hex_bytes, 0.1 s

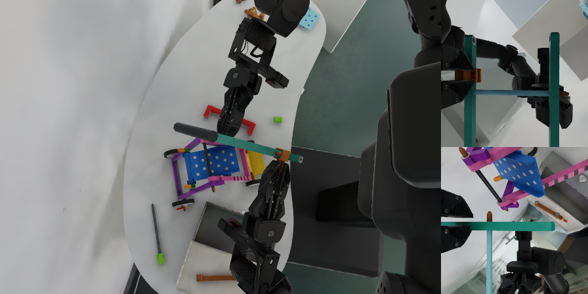R 15 657 191, -32 21 -92, 55 -75 -36, 12. L 124 609 106, 25 -26 93, -80 -60 5, 14. Camera 963, 0 97 24, 100 0 0

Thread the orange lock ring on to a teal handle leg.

800800800800800800FFF7FC8107FD800800800E54
